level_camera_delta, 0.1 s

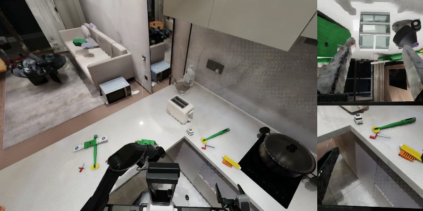R 338 750 168, 2 18 98, 100 1 -3, 101. L -134 899 372, -49 79 37, -58 2 -81, 65. Camera 966, 0 72 70, 100 0 0

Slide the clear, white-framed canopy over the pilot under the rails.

L513508491511502519501
